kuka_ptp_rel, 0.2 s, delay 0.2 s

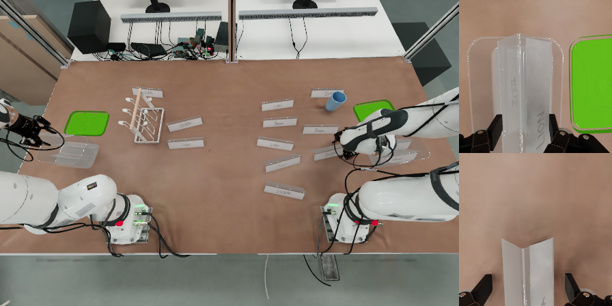R joints -9 4 1 -170 6 174 65, 308 -572 7, 0 0 -100, -98 -21 0, 88. L joints 28 -2 20 -138 1 136 -37, 318 890 166, 0 0 -100, 100 -10 0, 60. Camera -53 22 936, 35 1 -94, -1 -100 -1

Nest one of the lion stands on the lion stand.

R: GRIP(88.8)
L: PTP_REL {A1 -0.06, A2 2.81, A3 0.10, A4 -0.72, A5 -1.90, A6 2.88, A7 1.88}
L: GRIP(19.9)
